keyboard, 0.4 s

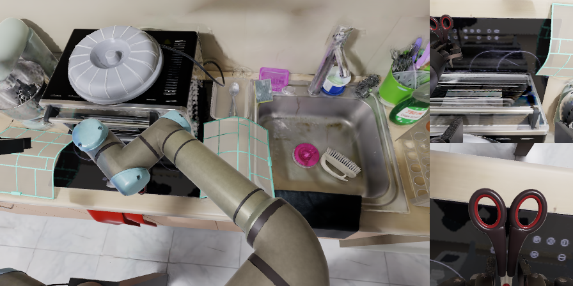R -301 792 264, 0 100 5, -100 0 -3, 25. L -467 465 226, 2 88 48, -100 -2 8, 87. Camera 1038, -4 91 42, 100 4 0

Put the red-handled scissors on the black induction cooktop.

R> a10 f49 w4 x25
